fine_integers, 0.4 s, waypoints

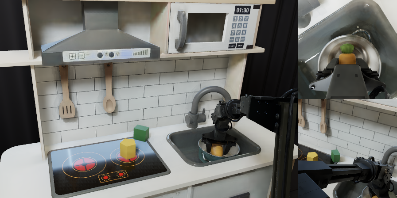R 351 -173 42, 27 -20 -94, -60 -80 0, 36. Camera -185 331 480, 83 -42 -38, -44 -90 4
35080,-17302,4154,28423,-9438,4862,3589

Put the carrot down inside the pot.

34754,-17811,3219,28342,-9766,4657,0
